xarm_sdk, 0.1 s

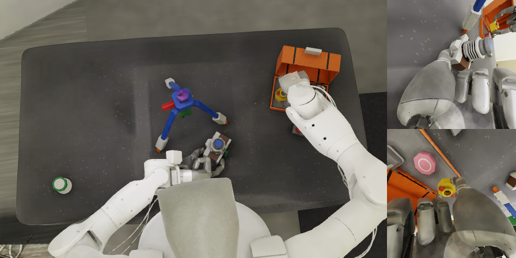R 529 -329 68, -3 -13 -99, -98 18 1, 45, tips -52 -70 198, -48 -124 197, -23 -77 97, -4 -81 91, 15 -88 82. L 360 -60 27, 76 -57 -31, -59 -81 2, 59, tips -51 65 200, -50 137 199, -21 75 100, -1 76 94, 18 83 84. Camera 75 26 1538, 24 -2 -97, -10 -100 0
right.set_servo_cartesian([529.4, -329.2, 68.4, 179.6, -7.5, -100.4])
right.set_gripper_position(403)
right.move_thumb(-51.8, -70.2, 197.9)
right.move_index(-48.5, -123.7, 197.0)
right.move_middle(-23.1, -77.5, 96.9)
right.move_ring(-3.6, -80.6, 90.8)
right.move_little(15.4, -87.6, 81.9)
left.set_servo_cartesian([359.6, -60.2, 27.5, 176.0, -71.7, -32.3])
left.set_gripper_position(510)
left.move_thumb(-50.9, 64.5, 200.0)
left.move_index(-50.2, 137.2, 199.5)
left.move_middle(-20.5, 75.3, 100.5)
left.move_ring(-1.0, 76.0, 94.4)
left.move_little(18.2, 82.8, 84.4)

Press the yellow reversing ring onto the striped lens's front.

right.set_servo_cartesian([524.1, -320.7, 77.3, 179.6, -7.5, -96.8])
right.set_gripper_position(288)
left.set_servo_cartesian([359.4, -60.5, 27.7, 176.1, -71.6, -32.5])
left.set_gripper_position(370)
left.move_thumb(-51.1, 64.1, 200.0)
left.move_index(-50.0, 136.5, 199.5)
left.move_middle(-20.6, 75.3, 100.4)
left.move_ring(-1.0, 76.1, 94.3)
